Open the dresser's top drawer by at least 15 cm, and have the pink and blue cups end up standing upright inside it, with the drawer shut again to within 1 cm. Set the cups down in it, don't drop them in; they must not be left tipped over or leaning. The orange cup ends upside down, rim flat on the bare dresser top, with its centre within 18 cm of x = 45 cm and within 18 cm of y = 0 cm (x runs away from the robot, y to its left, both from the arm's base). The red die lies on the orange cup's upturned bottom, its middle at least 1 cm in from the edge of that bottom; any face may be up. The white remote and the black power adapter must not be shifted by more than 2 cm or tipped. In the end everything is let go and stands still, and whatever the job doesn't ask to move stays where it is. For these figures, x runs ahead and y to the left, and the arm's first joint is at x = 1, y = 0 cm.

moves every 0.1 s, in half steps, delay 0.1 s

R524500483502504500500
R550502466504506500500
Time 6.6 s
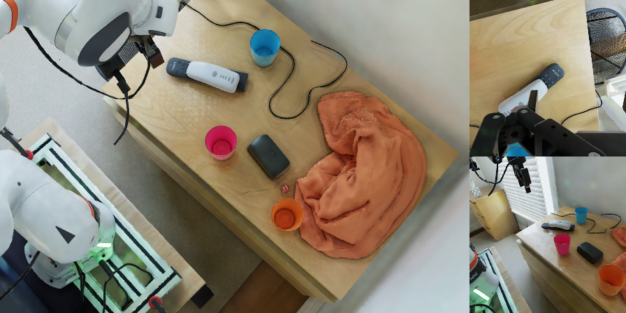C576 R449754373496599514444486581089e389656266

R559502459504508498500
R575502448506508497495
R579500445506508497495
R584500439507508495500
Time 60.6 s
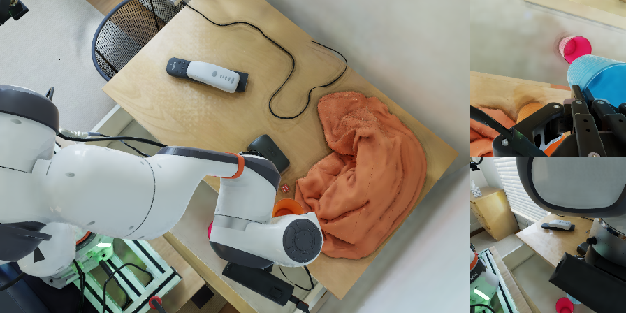C576 R510792271483598508414481547005e428654281

R503552440499496492496
R506572452499496492496
R505592458501496494496
R506580468501496494496
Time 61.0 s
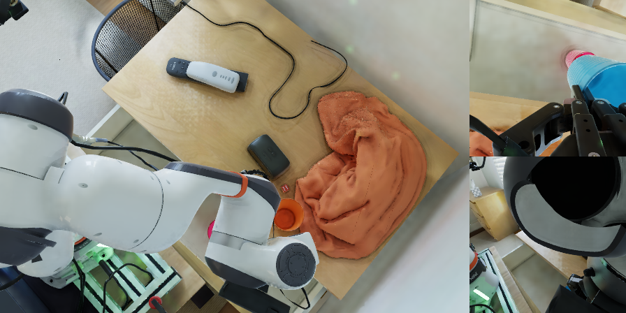C576 R508798262484598508413482546005e432655280

R509588475501496494496
R514592484501498494496
R515602490501498494496
R515588490499498494496
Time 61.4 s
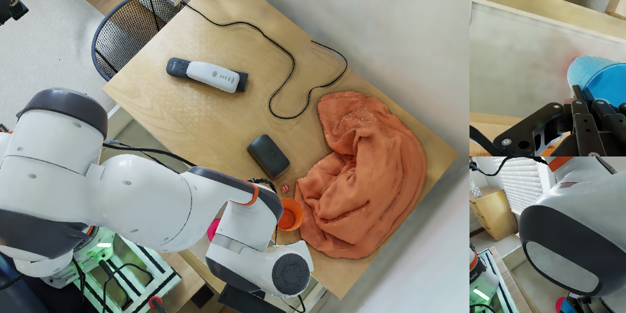C576 R507809260484598509413482546005e442659283

R515592490499498494496
R520596488499498494496
R520604488499498494496
R518588486499498494496
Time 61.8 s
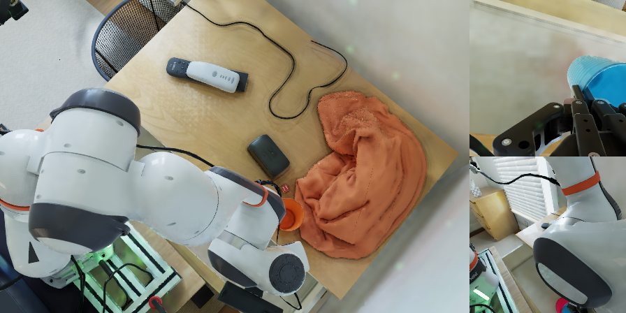C576 R507821260484598508413482546005e452664285

R516594486499498494496
R516596486499498494496
R518604488501498494496
R516590488501498494496
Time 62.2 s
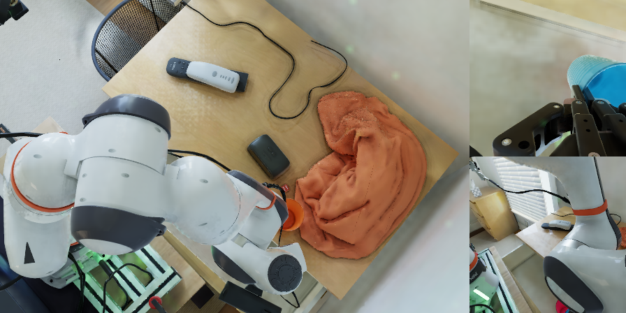C576 R507833260484598508413482545005e462672285

R516586486501498494496
R514578486499498494496
R514570488499500494496
R513554489499500494496
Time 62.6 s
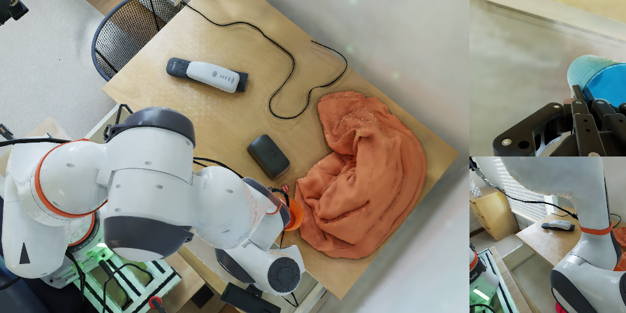C576 R508843260484598508412482545005e469679283

R513548491499500494496
R513542491501500492496
R511540491501500492496
R509532491501500492496
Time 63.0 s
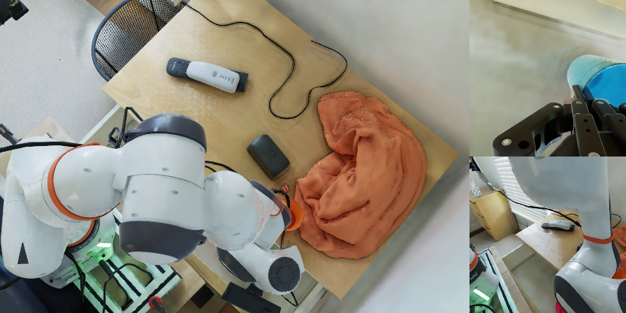C576 R508850260484598508413482545005e473684282

R507530489499498494496
R507530491499498494496
R507530493499498494496
R507532493499500494496
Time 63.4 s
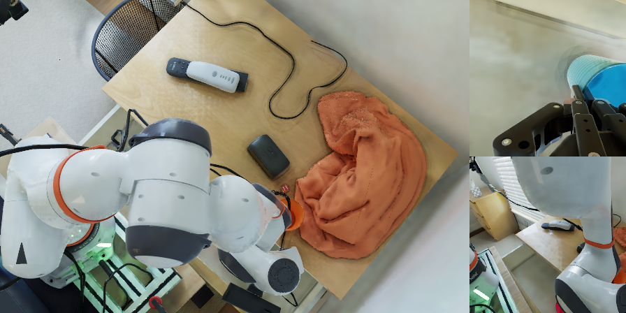C576 R508852260484598508412482545005e475686281

R507532491501500494496
R507526491501500494496
R507520491501500492496
R507514491499500492496
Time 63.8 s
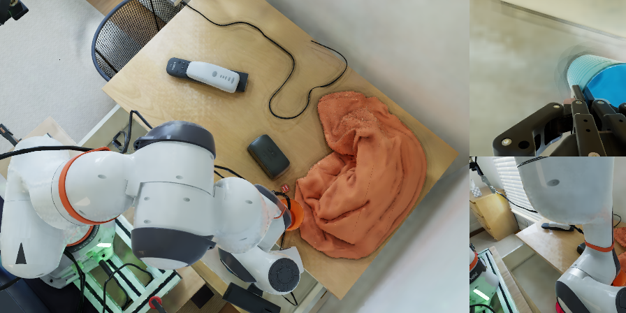C576 R508855260483598508412481545005e476688281

R507512493499500492496
R505512493499500494496
R505512493501500494496
R503512492
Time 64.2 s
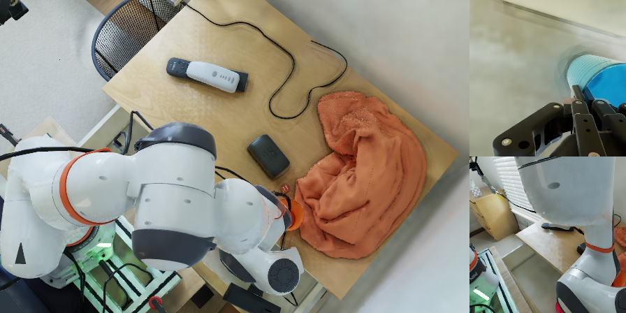C576 R509855259484598508412482545005e477688280

R503512492
R503512492
R503510494
R505510495501500494496
R503510494
R503508494
R503508494
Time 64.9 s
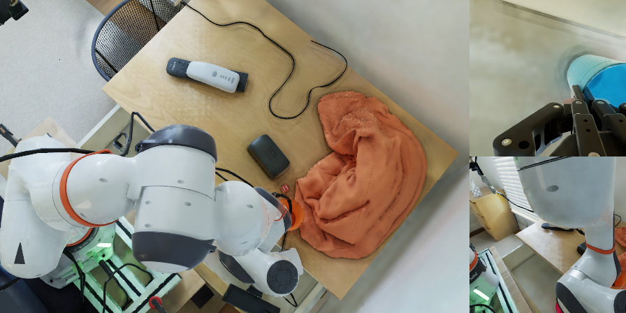C576 R509856259485598509412482545005e477689280

R503508494
R505508495
R503508494
R503508494
R502508496
